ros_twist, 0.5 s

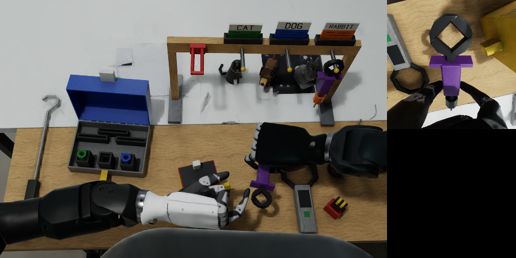R 412 -93 101, 11 7 -99, 12 99 9, 21, tips 7 107 157, 7 149 173, 0 109 113, -18 110 112, -34 114 112. L 346 -32 186, 71 -65 -28, -64 -76 14, 39, tips 15 88 167, 17 149 174, 13 100 115, 31 105 113, 47 106 109. Camera 103 25 872, 45 3 -89, 7 -100 0

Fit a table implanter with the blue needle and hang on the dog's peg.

right_twist: {linear: {x: 0.015, y: -0.002, z: 0.041}, angular: {x: 0.11, y: 0.47, z: -0.51}}
right_gripper: {position: 0.000}
right_thumb: {thumb_x: 0.000, thumb_y: 0.000, thumb_z: 0.000}
right_index: {index_x: 0.000, index_y: 0.000, index_z: 0.000}
right_middle: {middle_x: 0.000, middle_y: 0.000, middle_z: 0.000}
right_ring: {ring_x: 0.000, ring_y: 0.000, ring_z: 0.000}
right_little: {little_x: 0.000, little_y: 0.000, little_z: 0.000}
left_twist: {linear: {x: -0.001, y: -0.001, z: 0.001}, angular: {x: 0.00, y: 0.00, z: 0.00}}
left_gripper: {position: 0.046}
left_thumb: {thumb_x: 0.000, thumb_y: 0.000, thumb_z: 0.000}
left_index: {index_x: 0.000, index_y: 0.000, index_z: 0.000}
left_middle: {middle_x: 0.000, middle_y: 0.000, middle_z: 0.000}
left_ring: {ring_x: 0.000, ring_y: 0.000, ring_z: 0.000}
left_little: {little_x: 0.000, little_y: 0.000, little_z: 0.000}
